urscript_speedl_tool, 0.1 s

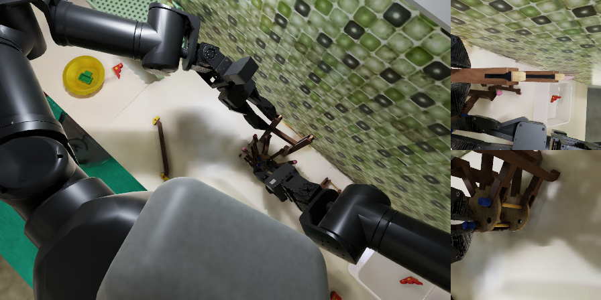R 104 728 64, -33 87 38, -76 0 -65, 9. L 126 632 168, 71 50 -49, -57 0 -82, 16. Camera 851, 0 99 15, 100 0 0

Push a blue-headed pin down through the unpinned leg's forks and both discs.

speedl(in_tool([0.000, 0.000, 0.000, 0.00, 0.00, 0.00]), a=5) # right
rq_move(255) # right
speedl(in_tool([0.000, 0.000, 0.000, 0.00, 0.00, 0.00]), a=5) # left
rq_move(255) # left
